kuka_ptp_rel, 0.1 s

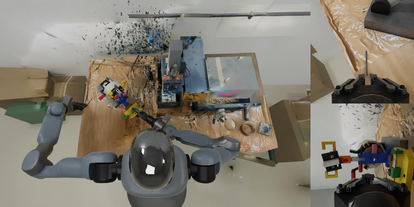R joints -38 50 -42 123 121 20 8, 368 141 200, 59 80 -13, -7 -10 -99, 0. L joints 55 -13 -7 -76 -45 29 39, 469 530 17, 44 -23 -87, -47 -88 0, 12. Camera -16 -15 1283, 36 1 -93, -1 -100 -1

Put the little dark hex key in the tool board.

L: PTP_REL {A1 -0.46, A2 -0.37, A3 0.16, A4 0.24, A5 0.52, A6 0.13, A7 0.10}
L: GRIP(12.4)
